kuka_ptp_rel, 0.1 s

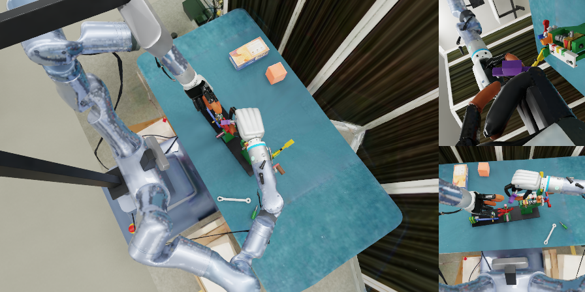R joints 36 -78 78 -89 149 41 119, 362 -16 330, -59 57 -58, 40 82 40, 14, tips -34 96 110, -57 110 137, -43 77 79, -57 76 66, -73 78 56. L joints -161 -44 70 -105 -31 -46 -65, 340 27 359, 39 -91 -16, 31 29 -91, 33, tips 14 92 121, 35 127 142, 30 83 80, 44 81 69, 59 84 56. Camera 197 -224 1051, 12 20 -97, 87 -50 0

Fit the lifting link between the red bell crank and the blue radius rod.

R: GRIP(0.0)
L: PTP_REL {A1 0.49, A2 1.58, A3 1.22, A4 -0.18, A5 1.15, A6 -0.52, A7 1.12}
L: GRIP(38.6)
